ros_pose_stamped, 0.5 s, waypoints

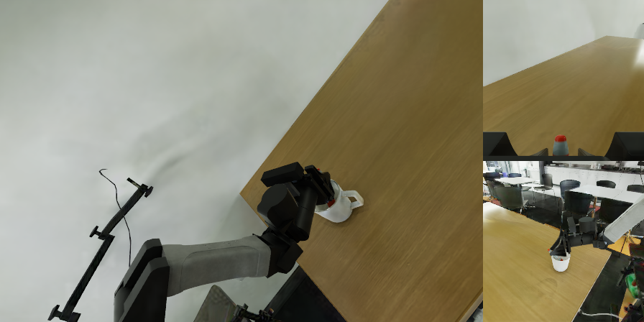R 598 -9 105, 92 33 -19, 34 -94 -2, 36. Camera 372 -399 547, 28 84 -46, 46 -54 -71
pose: {position: {x: 0.5975, y: -0.0088, z: 0.1045}, orientation: {x: -0.761, y: -0.125, z: -0.626, w: 0.116}}
gripper: {position: 0.0362}

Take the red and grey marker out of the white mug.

pose: {position: {x: 0.5989, y: -0.0094, z: 0.1062}, orientation: {x: -0.760, y: -0.124, z: -0.627, w: 0.114}}
gripper: {position: 0.0000}
